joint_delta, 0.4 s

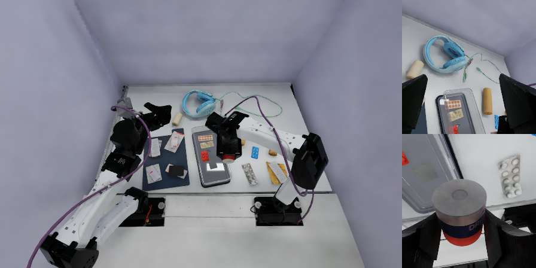R joints 48 99 80 -71 10 52, 195 -87 122, 13 -11 -99, -7 -99 10, 54. L joints -21 43 40 3 -11 -39, 304 200 321, 98 -17 -1, -13 -77 62, 96. Camera -114 37 846, 51 0 -86, 0 -100 0

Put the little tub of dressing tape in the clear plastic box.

R580524542466518478487
